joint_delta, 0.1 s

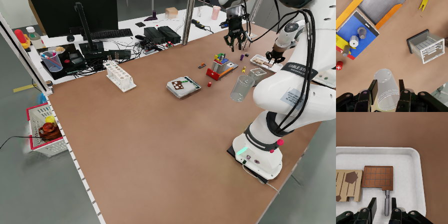R joints 60 10 -11 -144 -26 131 152, 297 -301 58, 6 -50 -86, -99 -14 1, 29. L joints -53 29 21 -86 -25 88 13, 428 136 232, -47 -2 -88, -54 -79 31, 40. Camera 4 1103 672, 47 -47 -75, -64 -76 8

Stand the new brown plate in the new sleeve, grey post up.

R499496499492497507505501 L500500500500500500500501
